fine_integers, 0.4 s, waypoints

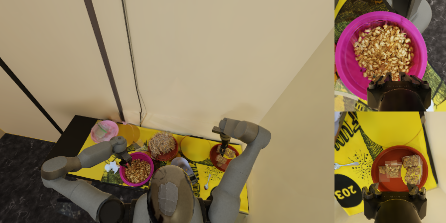R 430 -449 150, -14 -20 -97, 82 -57 0, 80. L 360 265 69, -10 -9 -99, -69 73 0, 21. Camera -116 23 1304, 63 -4 -77, -3 -100 2
42980,-44930,14953,26680,13869,-3351,7997,36009,26528,6924,11117,-28002,713,2100

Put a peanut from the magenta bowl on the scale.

42987,-44914,14952,26677,13884,-3363,8022,35491,26321,3646,11120,-28009,723,1993
